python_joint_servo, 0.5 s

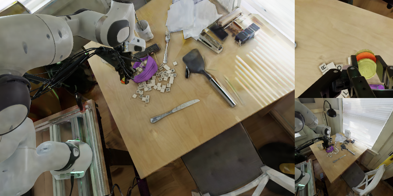R joints -1 25 39 -119 -15 106 16, 340 255 152, -44 -33 -84, -56 83 -3, 31. Camera 552 -198 868, -17 41 -90, 92 -27 -29
arm.servo_j([-0.010, 0.444, 0.680, -2.083, -0.257, 1.844, 0.285])
arm.gripper.move(0.031)

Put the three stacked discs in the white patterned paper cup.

arm.servo_j([0.402, 1.034, 0.616, -1.191, -0.210, 1.252, 0.484])
arm.gripper.move(0.000)
